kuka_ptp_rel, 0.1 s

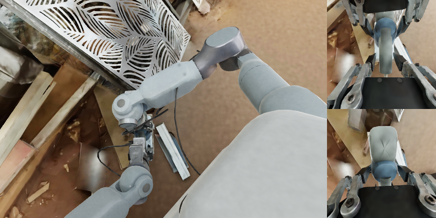R joints -7 62 -60 93 155 21 78, 358 -58 163, -8 -3 -100, -68 -73 7, 73. L joints 6 -52 83 -116 -87 17 -49, 312 -14 175, 38 -36 -86, -68 -73 0, 49. Camera 127 53 1186, 22 -23 -95, -73 -69 0

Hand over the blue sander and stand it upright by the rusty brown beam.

R: GRIP(32.2)
L: PTP_REL {A1 0.07, A2 -0.28, A3 -0.01, A4 0.52, A5 0.04, A6 -0.06, A7 0.27}
L: GRIP(47.4)
